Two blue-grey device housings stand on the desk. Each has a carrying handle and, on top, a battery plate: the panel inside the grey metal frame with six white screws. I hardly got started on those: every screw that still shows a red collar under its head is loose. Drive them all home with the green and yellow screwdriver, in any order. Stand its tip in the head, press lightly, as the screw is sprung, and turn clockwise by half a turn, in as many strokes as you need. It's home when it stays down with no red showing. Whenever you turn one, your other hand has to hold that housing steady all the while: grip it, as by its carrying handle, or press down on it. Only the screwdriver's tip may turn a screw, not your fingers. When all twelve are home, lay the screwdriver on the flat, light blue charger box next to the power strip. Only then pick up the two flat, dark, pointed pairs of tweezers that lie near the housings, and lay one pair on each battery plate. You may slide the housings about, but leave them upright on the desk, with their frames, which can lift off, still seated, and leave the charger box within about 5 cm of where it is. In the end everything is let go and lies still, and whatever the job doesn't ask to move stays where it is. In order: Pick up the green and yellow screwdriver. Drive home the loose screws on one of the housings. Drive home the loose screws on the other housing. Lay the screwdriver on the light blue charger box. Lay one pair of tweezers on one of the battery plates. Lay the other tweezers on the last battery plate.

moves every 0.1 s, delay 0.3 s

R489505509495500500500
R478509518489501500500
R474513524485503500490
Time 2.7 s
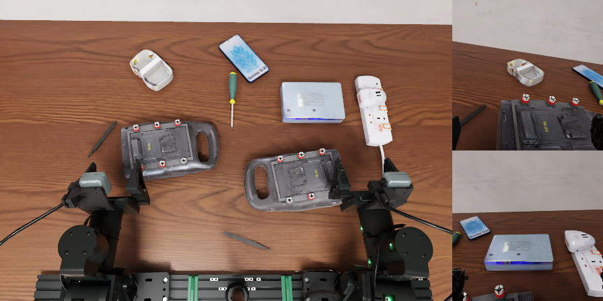C571 R569648299495509599600501505090 L446652298501515599599486501090

R480504526486508499490
R485489528492511500494
R483486530493511501493
R480488531492510502493
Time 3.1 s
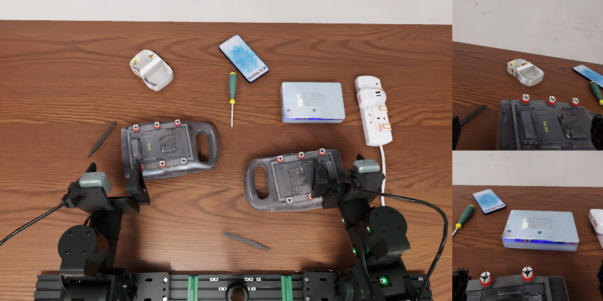C571 R559657303487525596599501513086 L446652298501515599599486501090

R478487532493509503500
R475488533493508504493
R473491533492507504494
R471491532492506504500
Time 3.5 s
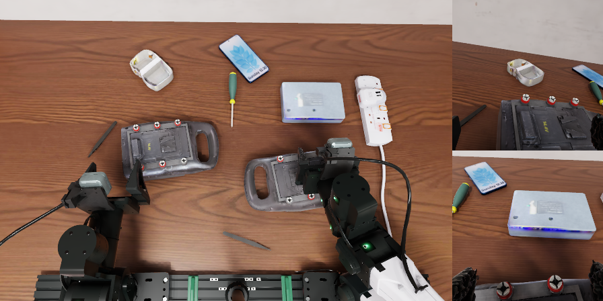C571 R550662311493545589600498509074 L446652298501515599599486501090

R469491533492505504493
R466492534492505505493
R466492534493505505500
R465494534492504505494
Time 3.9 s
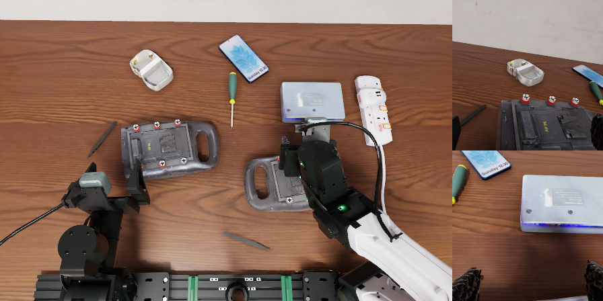C571 R542666319497560580600497506066 L446652298501515599599486501090

R464495535491504504494
R462495534491503505500
R459496534491503506493
R458498534491503506493
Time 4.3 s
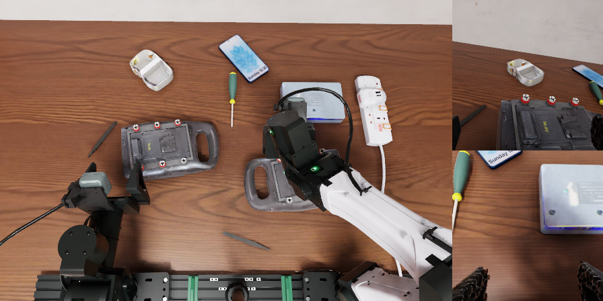C571 R533669327501572569600496503058 L446652298501515599599486501090

R458499533491502506500
R460499531491502506494
R463498528492502506494
R466497526494502506500
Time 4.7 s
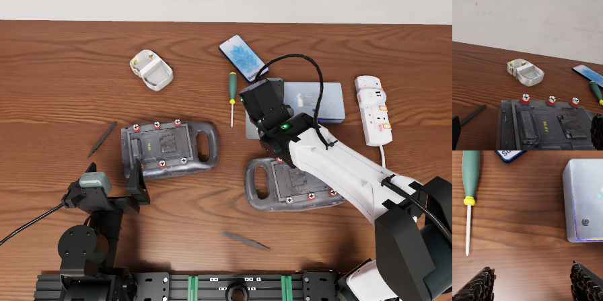C571 R525672334503581558600496501050 L446652298501515599599486501090

R470497522496502505500
R476497517498501504500
R479496515499501504500
R481496513499501504500
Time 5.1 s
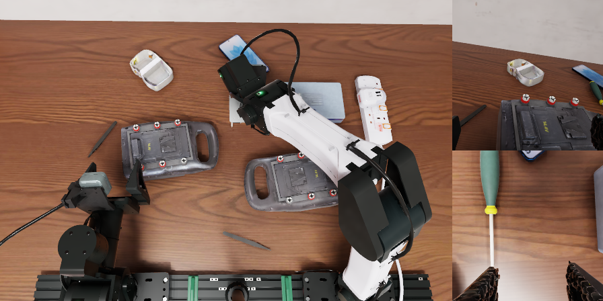C571 R515675342503589545600497500044 L446652298501515599599486501090

R481496514499501504500
R482496513499501503500
R483497512499501503500
R483497512500501503500
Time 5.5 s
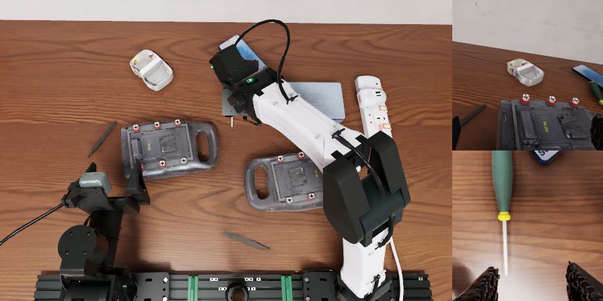C571 R512676345503591541600497499044 L446652298501515599599486501090

R484497511500500503500
R486496509
R489495507502500503500
R490495506502500503500
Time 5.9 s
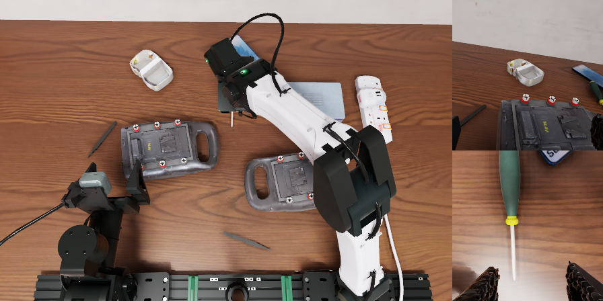C571 R509677347503593538600498499044 L446652298501515599599486501090

R490495506502501502500
R491495506502501502500
R493496504
R496498502
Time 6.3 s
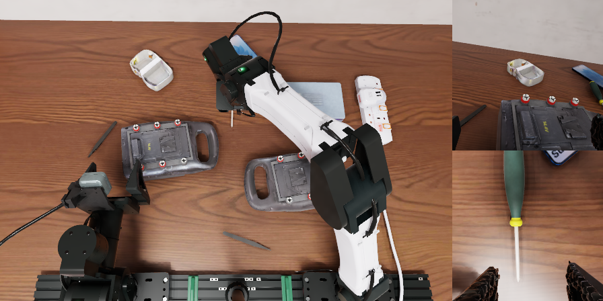C571 R508677348502593537600498499044 L446652298501515599599486501090

R498499502
hold
hold
hold
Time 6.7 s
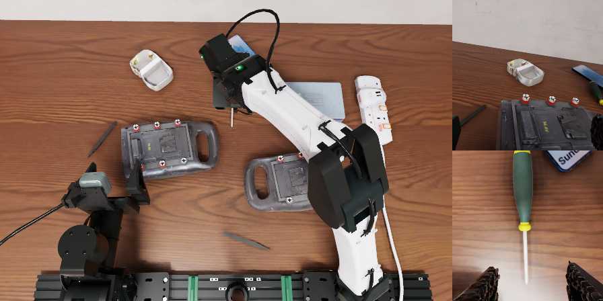C571 R506676349501592538600500498044 L446652298501515599599486501090

hold
R500511505500500500493
R499521510500500500493
R498532515500500500492
R500534516500500500495
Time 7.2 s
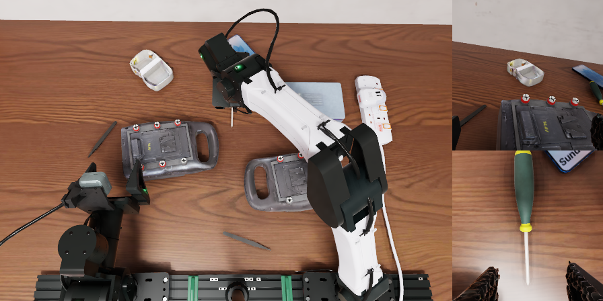C571 R506676349501592538600500498044 L446652298501515599599486501090

R500528515
R501520513
R502514514
R503511513
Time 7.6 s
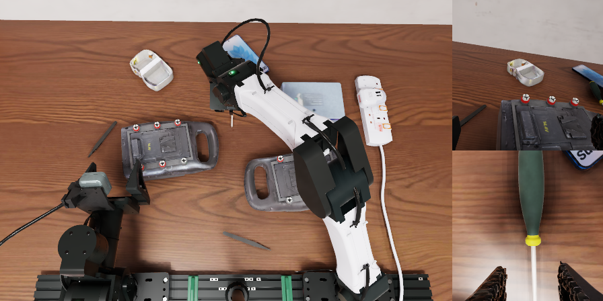C571 R504685352501593537600500498033 L446652298501515599599486501090

R505510512
R505508511
R505507511
R505506511
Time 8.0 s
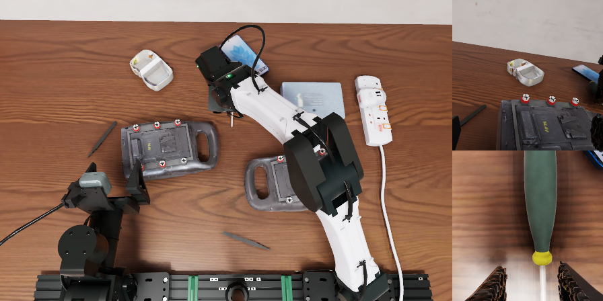C571 R503693354501593537600500498033 L446652298501515599599486501090

R505507510
R506507510
R506505509
R506505507
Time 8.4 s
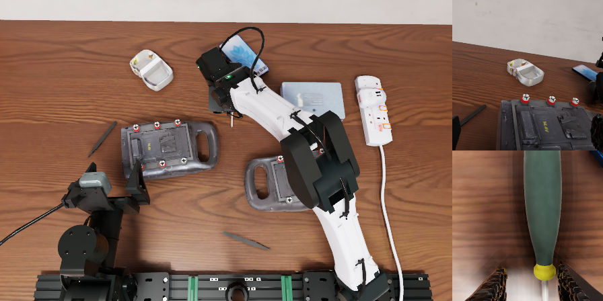C571 R503695355501593537600500498033 L446652298501515599599486501090

R506505505
R506505505
R507505505
R506505505
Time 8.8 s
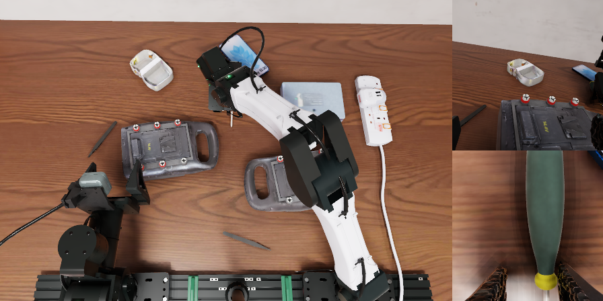C571 R503696357500592538600500498033 L446652298501515599599486501090

R506505503
R505505501
R503504500
R503505499
R503504499
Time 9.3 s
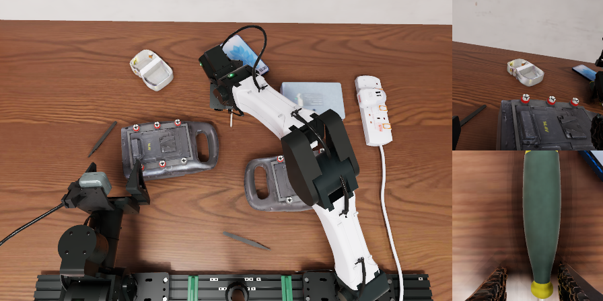C571 R503696358500592539600501498033 L446652298501515599599486501090

R503504499
R503504499
R503504499
R503504498
R504503498
R505502498
R505503498499500499467
R505503498499500499467
R504503496499500499488
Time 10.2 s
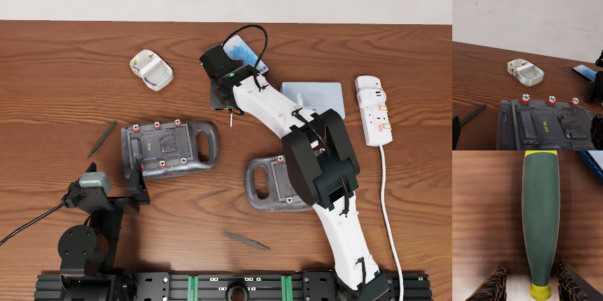C571 R503696358499592539600501499033 L446652298501515599599486501090

R504503496499500499488
R504503496499500499488
R504503496
R504503495
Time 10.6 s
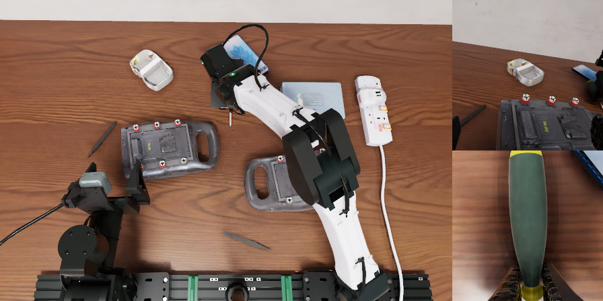C571 R504696359499592540600501499014 L446652298501515599599486501090

R503503495
R504503495
R504503495
R504503495
R504503495
R504503495
R504499495
R504495495
R503480492501498499490 L503494501496504501500
R503466488505495499490 L507488502491509502500
R503464488505495499490 L508484502492509502500
R497452487511492501490 L512476502495513503493
R490439488517489503490 L514475502494515503493
R490436489517489503490 L512477502494513503500
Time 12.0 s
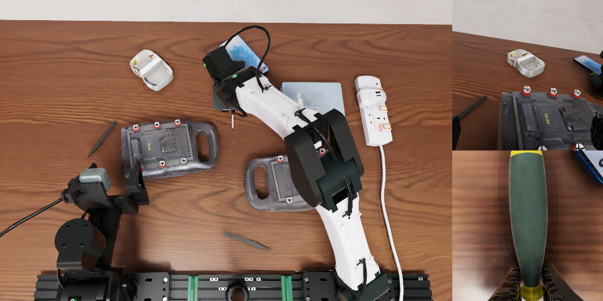C571 R506696356500592538600500501014 L446653298503523597599486501090

R485435486520487504490 L515474502494515504500
R481443480522484504490 L516473502492517504500
R482451470522482502490 L515469504491518504493
R482452468522481501490 L516467505492519504493
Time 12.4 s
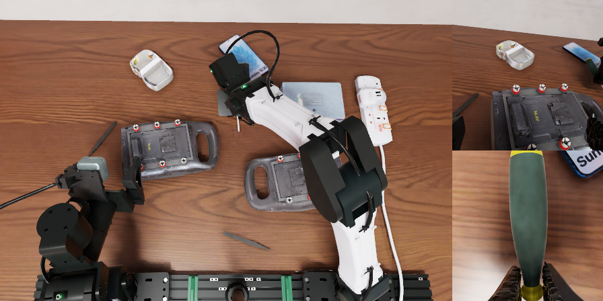C571 R507688353495588547600501509014 L448649299512533594599487492084

R483452469523482501490 L517467504492520505493
R484451470524482502490 L516467504493520505500
R484452469523482502490 L515467505493520505494
R485454468523482502490 L514467506494519504500
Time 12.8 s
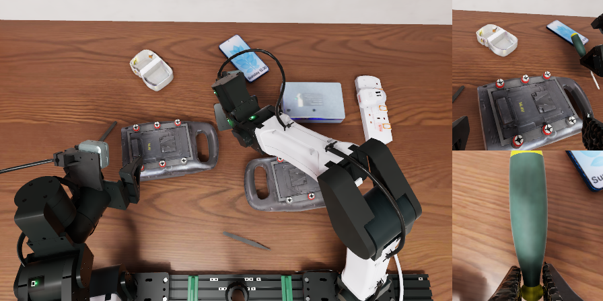C571 R503682346484578560597501524013 L451644299523547585597486482077

R484454468523481502490 L514467506494519504494
R483456467522481502490 L514468506494519504500
R482457466522480502490 L514468506494520504495
R481457464522480503490 L514468507494520504500
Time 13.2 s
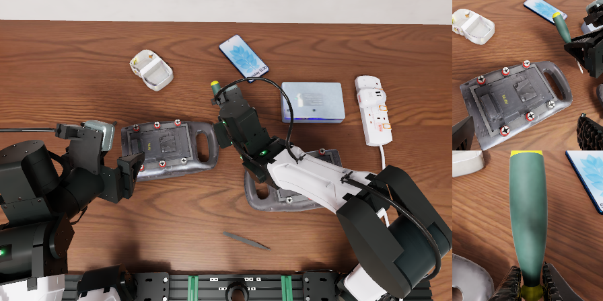C571 R499673336469561573590495543013 L456636299536563569593484466069

R481458463522479503490 L516470507494520503495
R480458463522479503490 L517473508494520503500
R479459463522479503490 L519477508495519503493
R478460463522479503490 L521483510494519502494
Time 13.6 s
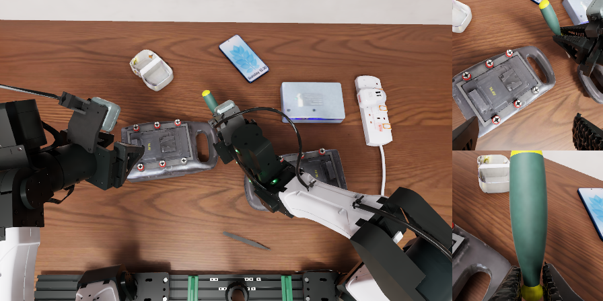C571 R497666329457546578583487554013 L458631299543573553588480456064

R483467472516484502490 L516489508497513501500
R483468475515485502490 L514492508497511501495
R483465476515486504490 L514493505497511501495
R482464475515485505490 L515493507496511502500
